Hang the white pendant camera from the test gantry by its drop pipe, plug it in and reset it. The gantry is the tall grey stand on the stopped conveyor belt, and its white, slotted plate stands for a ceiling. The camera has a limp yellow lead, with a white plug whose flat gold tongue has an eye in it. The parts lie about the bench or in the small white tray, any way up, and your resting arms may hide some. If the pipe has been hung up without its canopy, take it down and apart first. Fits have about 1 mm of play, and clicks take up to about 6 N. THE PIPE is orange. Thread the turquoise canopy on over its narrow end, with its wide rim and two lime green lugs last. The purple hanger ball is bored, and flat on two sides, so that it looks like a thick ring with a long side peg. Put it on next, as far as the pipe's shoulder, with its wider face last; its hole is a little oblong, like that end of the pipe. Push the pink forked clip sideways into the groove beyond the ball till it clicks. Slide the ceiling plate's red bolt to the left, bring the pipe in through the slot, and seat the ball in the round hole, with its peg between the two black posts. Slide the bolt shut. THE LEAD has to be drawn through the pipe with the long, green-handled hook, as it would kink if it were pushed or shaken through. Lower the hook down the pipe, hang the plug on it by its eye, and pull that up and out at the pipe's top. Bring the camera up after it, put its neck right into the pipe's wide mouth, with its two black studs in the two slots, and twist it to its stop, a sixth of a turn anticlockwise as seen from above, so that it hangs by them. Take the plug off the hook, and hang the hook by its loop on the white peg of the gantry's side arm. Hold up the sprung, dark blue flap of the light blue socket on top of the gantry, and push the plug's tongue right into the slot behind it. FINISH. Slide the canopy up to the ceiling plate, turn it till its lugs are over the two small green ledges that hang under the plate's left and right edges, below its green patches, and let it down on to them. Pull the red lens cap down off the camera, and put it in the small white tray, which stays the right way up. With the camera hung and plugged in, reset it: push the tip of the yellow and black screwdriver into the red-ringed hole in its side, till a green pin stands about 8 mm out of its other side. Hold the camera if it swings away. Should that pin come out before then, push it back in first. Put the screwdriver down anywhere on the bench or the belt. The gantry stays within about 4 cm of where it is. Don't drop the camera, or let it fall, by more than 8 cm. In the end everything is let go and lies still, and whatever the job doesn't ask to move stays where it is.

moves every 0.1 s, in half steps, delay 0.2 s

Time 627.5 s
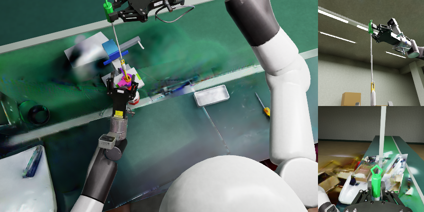C570 R466611344408501460460500592017e578652327 L467674338515434573598500479048e433704217

L504486520
L506480528e516502522
L506482519e513504513
L501494507
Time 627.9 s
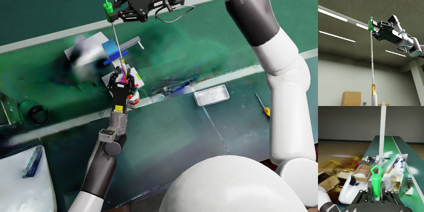C570 R466611344408501460460500592017e578652327 L467672343516435574598501480028e433703220

hold
hold
hold
hold
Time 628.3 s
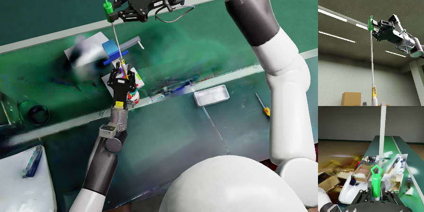C570 R466611344408501460460500592017e578652327 L467670344516434574598500480028e435703222

L500500500500500500472
L500500500500500500472
L500500500500500500483
L500500500500500500489
L500500500500500500489
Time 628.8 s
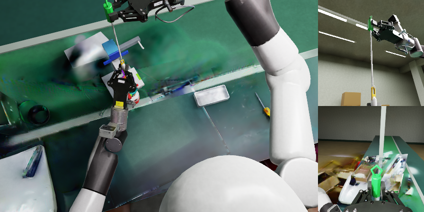C570 R466611344408501460460500592017e578652327 L468670344516434574598500480012e435703222

L500500500500500500489
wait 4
R500504500 L500502500
R500510500 L500504500
R500514500 L500504500
R499514502 L500504500
R496510507 L500504500
R494504512
